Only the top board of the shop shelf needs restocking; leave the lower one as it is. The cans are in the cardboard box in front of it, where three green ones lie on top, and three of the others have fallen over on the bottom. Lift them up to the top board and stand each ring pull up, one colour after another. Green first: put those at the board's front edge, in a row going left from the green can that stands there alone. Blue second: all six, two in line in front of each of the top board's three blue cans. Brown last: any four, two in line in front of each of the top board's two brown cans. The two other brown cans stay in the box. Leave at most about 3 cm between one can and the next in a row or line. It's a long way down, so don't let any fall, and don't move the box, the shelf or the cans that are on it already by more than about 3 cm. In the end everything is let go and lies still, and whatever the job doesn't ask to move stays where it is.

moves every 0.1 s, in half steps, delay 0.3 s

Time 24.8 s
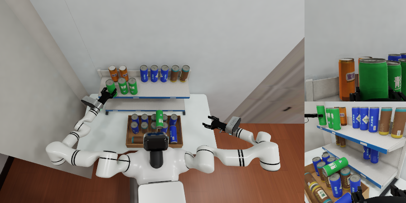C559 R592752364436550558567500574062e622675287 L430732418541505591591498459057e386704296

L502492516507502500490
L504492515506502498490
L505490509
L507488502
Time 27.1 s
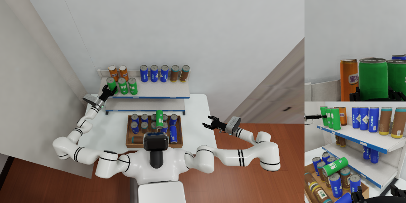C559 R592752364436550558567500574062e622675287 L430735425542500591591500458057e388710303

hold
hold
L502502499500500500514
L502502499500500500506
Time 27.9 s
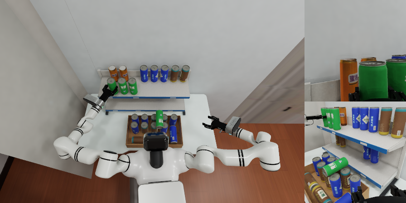C559 R592752364436550558567500574062e622675287 L430735426543499590590500457061e388711304

hold
L494502489
L490502477
L482498461
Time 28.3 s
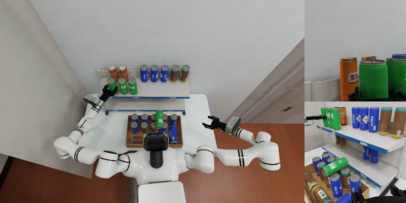C559 R592752364436550558567500574062e622675287 L430736426542499591591500458061e388711304

L474498449
L476506443493500500500
L485510441486502501500
L512520450475504504500
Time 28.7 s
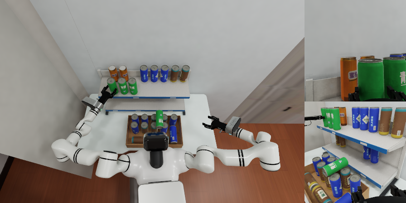C559 R592752364436550558567500574062e622675287 L428736420543499590590499457061e387708300

L532534460468506504500
L547536466467506503500
L548534473468506504500
L556530477470506503500e508448524
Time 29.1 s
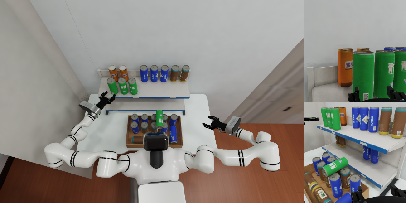C559 R592752364436550558567500574062e622675287 L428740409545512589589494456061e385699293

L556528485474506505500
L561526488477504503500
L560528489477504503500
L563530487473502501500e510488535
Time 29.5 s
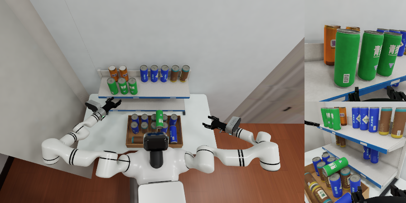C559 R592752364436550558567500574062e622675287 L439749403547534581588484455061e386689295

L564524491477502503500
L568524490477502503500
L570530489476502501500
L573524490476502501500
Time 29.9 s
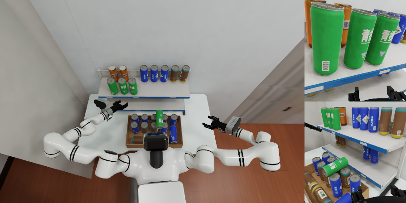C559 R592752364436550558567500574062e622675287 L450756401548549573588478458061e388686302

L573524487476500501500e516538553
L575522486476500501500e519542558
L574532478470500500500
L571526484472498504500
